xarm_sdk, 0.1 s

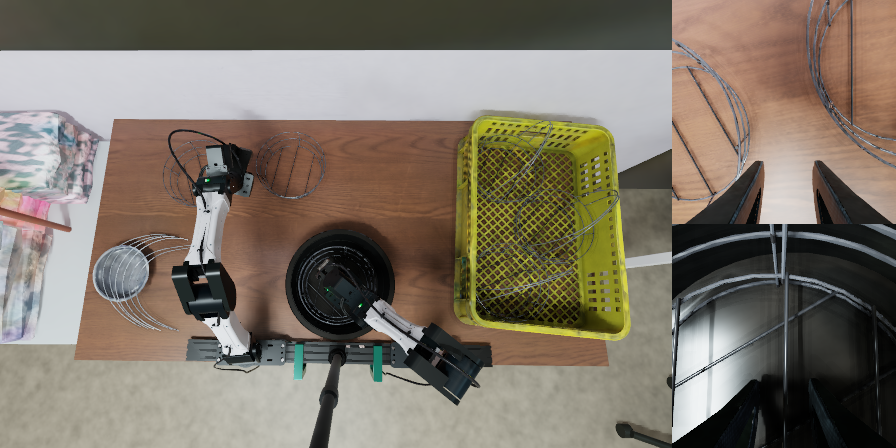R 212 18 26, 33 39 -86, 74 -67 -1, 32. L 504 296 118, 42 2 -91, -22 -97 -12, 31. Camera 149 -1 1102, 22 1 -98, 2 -100 -1
right.set_servo_cartesian([212.2, 17.7, 25.8, -179.2, -30.7, 47.6])
right.set_gripper_position(301)
left.set_servo_cartesian([503.9, 296.4, 117.6, -172.4, -23.8, -16.1])
left.set_gripper_position(290)

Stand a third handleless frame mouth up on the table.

right.set_servo_cartesian([217.2, 21.9, 29.9, -179.4, -31.9, 47.2])
right.set_gripper_position(299)
left.set_servo_cartesian([461.6, 365.7, 138.7, -166.3, -20.5, -22.9])
left.set_gripper_position(298)
